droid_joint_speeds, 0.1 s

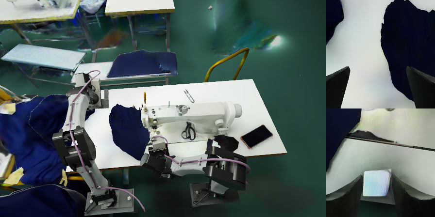R joints 69 91 38 -5 43 47, 201 8 38, 78 11 -62, 16 -99 1, 44. L joints 9 110 99 -50 5 8, 444 310 160, 48 0 -88, 0 -100 1, 87. Camera -97 -8 949, 54 -3 -84, -8 -100 -2

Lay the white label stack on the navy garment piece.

[-0.03, 0.00, -0.02, 0.04, -0.04, -0.01, 0.62, 0.00, 0.00, 0.00, 0.00, 0.00, 0.00, 0.00]
